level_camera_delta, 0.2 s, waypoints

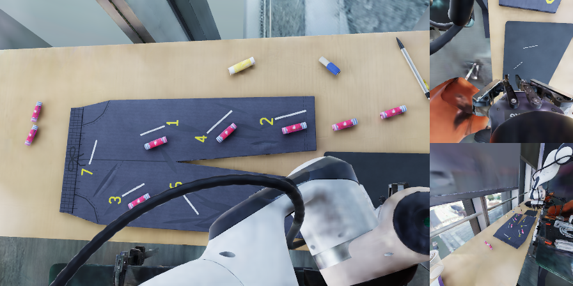R 204 808 -15, 16 99 -2, 1 2 100, 22. Camera 850, -17 97 18, 99 17 0

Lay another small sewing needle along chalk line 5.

R522508502500506497500
